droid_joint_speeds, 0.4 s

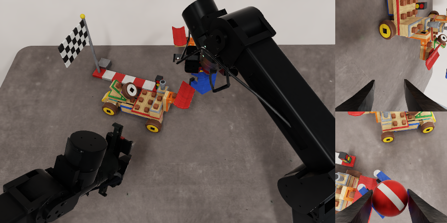R joints 28 121 138 -75 22 31, 473 -129 262, 58 -11 -81, -17 -99 1, 40. L joints -40 73 46 -10 -5 -96, 302 71 160, 65 -44 -62, 54 -30 78, 33. Camera 19 -5 714, 58 -3 -81, -4 -100 0

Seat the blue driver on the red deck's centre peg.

[0.22, 0.25, 0.25, 0.21, -0.19, -0.37, 0.70, 0.17, 0.18, 0.67, -1.37, 0.17, 0.17, 0.61]
